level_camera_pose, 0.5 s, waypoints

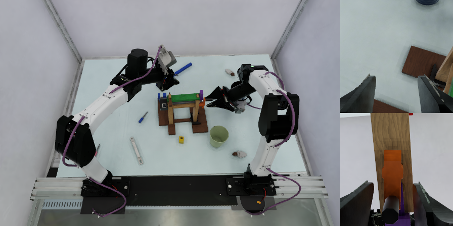R 152 802 515, -76 64 -12, 7 -9 -99, 34. L 1 697 570, 85 32 42, 42 7 -90, 38. Camera 961, -2 87 50, 100 3 0
R538700379424564488507491401034 L500674393585532542542507410038

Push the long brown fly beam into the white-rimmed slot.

R539700379424564488508490401035 L476686396556564553551523417050
